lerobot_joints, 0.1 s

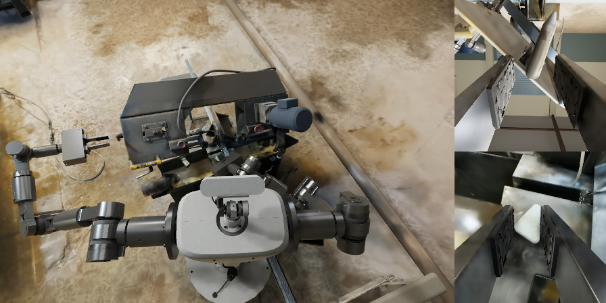R joints 133 -93 -142 -90 13 73 26, 479 49 587, 62 40 -67, 55 -83 0, 21. L joints -94 -31 75 -83 -134 89 -106, 452 556 867, 30 -93 -21, 95 32 -3, 32. Camera -172 23 1875, 48 -2 -88, -4 -100 0
{"right_j1.pos": 132.5, "right_j2.pos": -92.7, "right_j3.pos": -141.9, "right_j4.pos": -89.6, "right_j5.pos": 13.4, "right_j6.pos": 73.2, "right_j7.pos": 26.0, "right_grip.pos": 22, "left_j1.pos": -94.3, "left_j2.pos": -30.5, "left_j3.pos": 74.7, "left_j4.pos": -82.9, "left_j5.pos": -133.5, "left_j6.pos": 89.4, "left_j7.pos": -105.6, "left_grip.pos": 34}

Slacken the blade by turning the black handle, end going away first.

{"right_j1.pos": 132.2, "right_j2.pos": -92.6, "right_j3.pos": -142.0, "right_j4.pos": -89.6, "right_j5.pos": 13.1, "right_j6.pos": 73.1, "right_j7.pos": 26.3, "right_grip.pos": 0, "left_j1.pos": -93.2, "left_j2.pos": -30.6, "left_j3.pos": 73.4, "left_j4.pos": -83.4, "left_j5.pos": -133.4, "left_j6.pos": 89.1, "left_j7.pos": -105.4, "left_grip.pos": 32}
